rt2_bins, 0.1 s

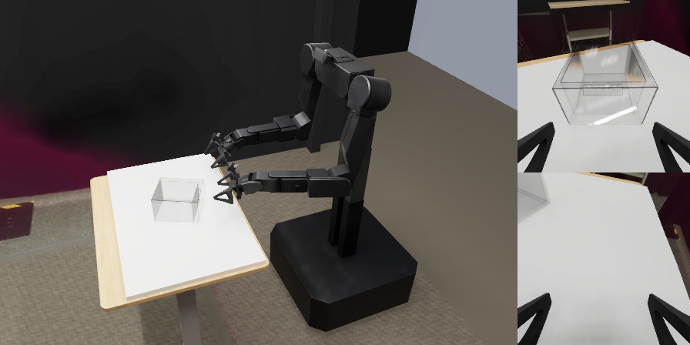R 606 -264 69, 84 -8 -53, -1 -99 14, 99. L 661 41 117, 86 -41 -30, -44 -90 -2, 98. Base. Camera 1066 1463 1208, -31 -76 -56, -93 38 0

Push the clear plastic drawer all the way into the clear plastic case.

0 128 128 128 128 128 128 3 126 128 125 128 129 128 0 128 128 128
